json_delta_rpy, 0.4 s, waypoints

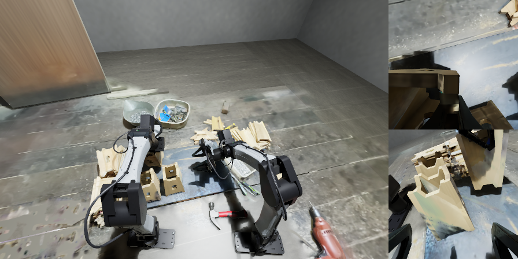R 293 54 171, -19 93 -31, 96 11 -27, 87. L 358 247 182, 45 -4 -89, 3 -100 6, 12. Camera -121 55 862, 67 1 -75, 4 -100 2

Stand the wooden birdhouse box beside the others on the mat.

{"right": {"position": {"x": 31.6, "y": -38.8, "z": 30.0}, "rotation": {"roll": -0.9, "pitch": 17.7, "yaw": -10.5}, "grip": 0.78}, "left": {"position": {"x": 1.6, "y": -40.0, "z": 40.0}, "rotation": {"roll": -20.6, "pitch": -8.3, "yaw": 5.2}, "grip": 0.00}}
